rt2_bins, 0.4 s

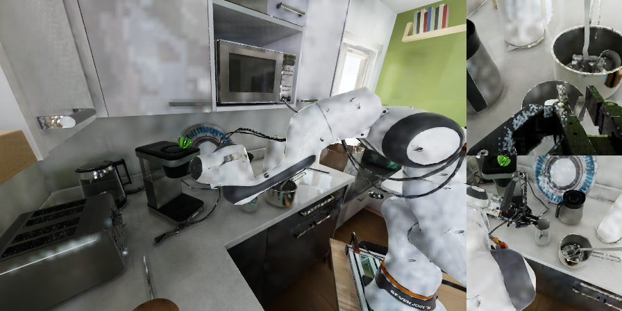R 557 -95 208, -21 -86 -46, -95 29 -10, 24. Camera 344 536 564, 40 -84 -35, -90 -43 0

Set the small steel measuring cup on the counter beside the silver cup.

0 115 117 156 147 108 96 184
